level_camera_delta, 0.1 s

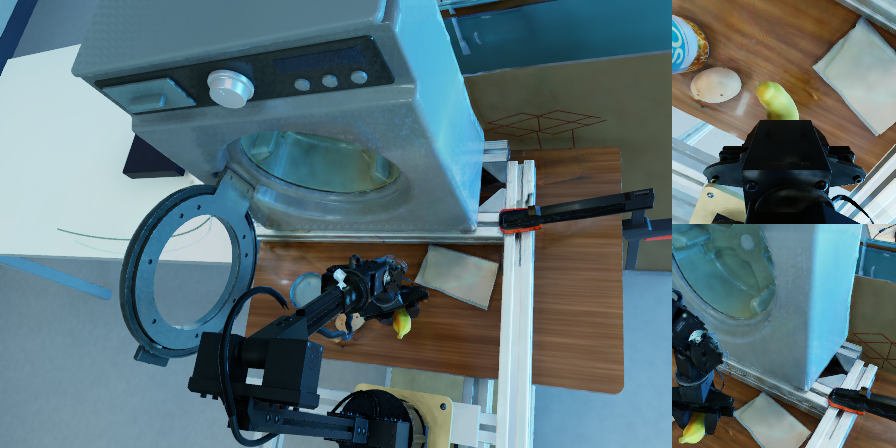R -233 751 211, -11 99 -2, 96 11 27, 25. Camera 812, -37 83 41, 91 41 0

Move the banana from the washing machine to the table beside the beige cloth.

R505510489499490500485
